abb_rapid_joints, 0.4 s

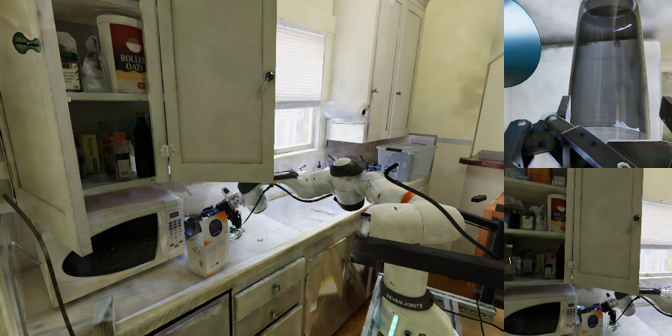R joints 121 -82 -108 -89 -5 152 -89, 799 34 110, 49 78 -38, -85 53 -1, 86. Camera 1 806 632, 53 -81 -24, -84 -55 0
MoveAbsJ [120.9,-81.9,-108.1,-89.4,-4.8,151.6,-89.2], vmax, fine, tool0;
g_MoveTo 85.9;

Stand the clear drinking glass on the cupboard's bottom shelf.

MoveAbsJ [124.3,-82.6,-108.6,-86.1,-3.8,152.2,-88.4], vmax, fine, tool0;
g_MoveTo 86.4;
